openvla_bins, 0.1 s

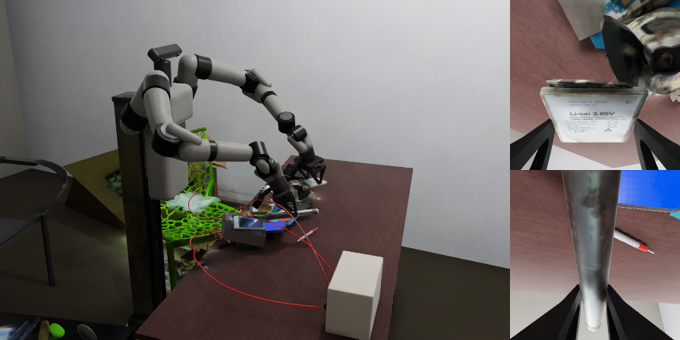R 130 140 1698, 48 84 26, 8 -34 94, 20. L 220 33 1924, 27 82 51, -58 -28 77, 66. Camera 823, 0 -94 -34

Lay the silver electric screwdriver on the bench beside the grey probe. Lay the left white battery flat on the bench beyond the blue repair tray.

134 133 123 129 129 135 0 138 131 123 129 131 129 71
